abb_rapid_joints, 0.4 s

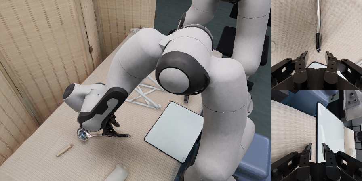R joints -1 15 -9 -165 65 124 57, 191 -142 33, -24 78 -58, 7 61 79, 25. L joints -15 21 17 -127 -21 119 -53, 432 223 79, -42 -23 -88, 43 -90 3, 40. Camera 119 638 959, 29 -58 -76, -89 -45 0
T_ROB_R: MoveAbsJ [-0.5,15.5,-8.6,-165.3,65.5,123.6,57.3], vmax, fine, tool0;
T_ROB_R: g_MoveTo 24.5;
T_ROB_L: MoveAbsJ [-15.0,20.7,16.9,-127.2,-20.8,119.1,-52.5], vmax, fine, tool0;
T_ROB_L: g_MoveTo 40.2;

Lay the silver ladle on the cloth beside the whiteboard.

T_ROB_R: g_MoveTo 24.6;
T_ROB_L: MoveAbsJ [-15.7,22.3,17.2,-124.9,-20.0,118.2,-55.2], vmax, fine, tool0;
